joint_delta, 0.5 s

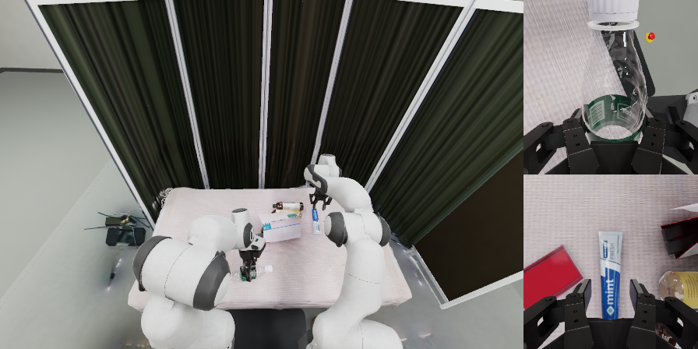R joints -7 48 8 -71 -6 97 135, 652 -281 121, -37 0 -93, -1 100 1, 44. L joints 2 -3 -21 -154 -25 123 61, 256 93 114, -50 -18 -85, -84 32 43, 54. Camera -111 48 1163, 70 2 -72, 4 -100 2

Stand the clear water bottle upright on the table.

R500500500500500500500499 L528598526602494358738460
